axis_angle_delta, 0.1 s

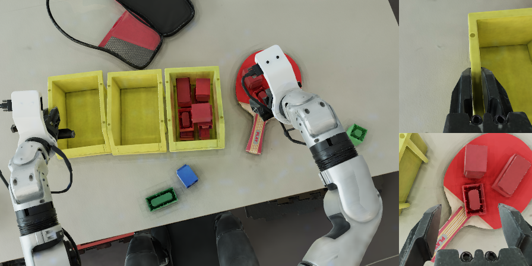R 389 -249 91, 53 10 -84, 23 -97 3, 63. L 468 200 72, 79 -11 -60, -14 -99 0, 11. Camera 145 -45 838, 26 -6 -96, -23 -97 0

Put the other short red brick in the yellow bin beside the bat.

right position: -0.2 -0.8 -0.4; rotation: 0.85 -0.01 -0.53 1.8; gripper: 6.3
left position: 0.0 0.0 0.0; rotation: -0.21 -0.44 -0.87 0.2; gripper: 0.0
